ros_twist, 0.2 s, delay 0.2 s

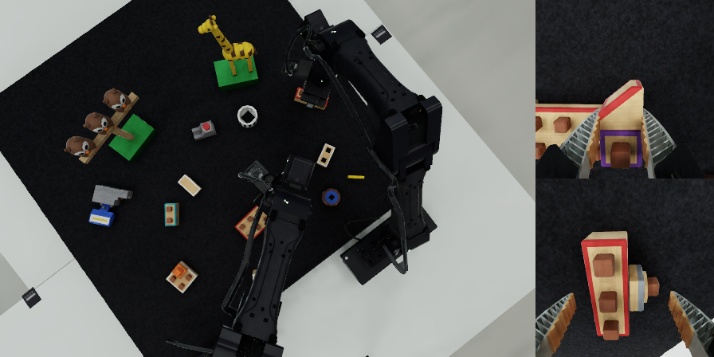R 458 -328 48, -3 4 -100, 59 -81 -5, 79. L 296 -61 79, 25 7 -97, 17 -98 -2, 31. Camera 294 -49 833, 5 -3 -100, -57 -82 0

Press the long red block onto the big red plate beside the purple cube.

right_twist: {linear: {x: 0.003, y: 0.001, z: -0.014}, angular: {x: 0.00, y: 0.00, z: 0.00}}
right_gripper: {position: 0.078}
left_twist: {linear: {x: 0.006, y: 0.005, z: -0.011}, angular: {x: 0.02, y: 0.01, z: 0.02}}
left_gripper: {position: 0.010}
